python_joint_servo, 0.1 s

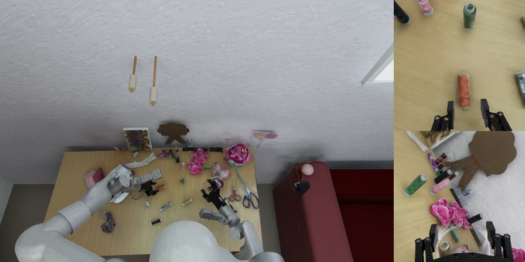R joints -31 11 -10 -110 -50 -15 10, 379 -74 119, 84 51 -19, 45 -43 78, 66. L joints -73 60 107 -94 -49 21 -28, 406 193 62, 19 -47 -86, -94 -35 -1, 37. Camera 43 -19 1314, 48 -1 -88, -5 -100 -1
right.servo_j([-0.534, 0.192, -0.171, -1.925, -0.876, -0.268, 0.180])
right.gripper.move(0.066)
left.servo_j([-1.270, 1.052, 1.867, -1.648, -0.852, 0.368, -0.492])
left.gripper.move(0.037)

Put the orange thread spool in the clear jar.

right.gripper.move(0.044)
left.servo_j([-1.261, 1.047, 1.877, -1.620, -0.834, 0.348, -0.511])
